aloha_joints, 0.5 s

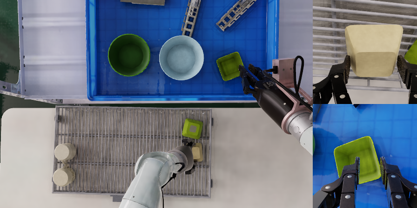R joints 113 -73 -81 52 -101 -50 123, 710 -40 387, 61 34 -72, 18 -94 -29, 25. L joints -86 79 78 -32 94 62 157, 450 74 54, 4 -29 -96, 99 12 0, 58. Camera 542 163 1366, 6 4 -100, 3 -100 -4
[-1.502, 1.372, 1.363, -0.553, 1.646, 1.074, 2.742, 0.60, 1.973, -1.271, -1.407, 0.906, -1.762, -0.881, 2.146, 0.26]

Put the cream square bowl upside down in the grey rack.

[-1.499, 1.370, 1.360, -0.557, 1.643, 1.072, 2.739, 0.19, 1.972, -1.272, -1.407, 0.903, -1.763, -0.879, 2.146, 0.27]
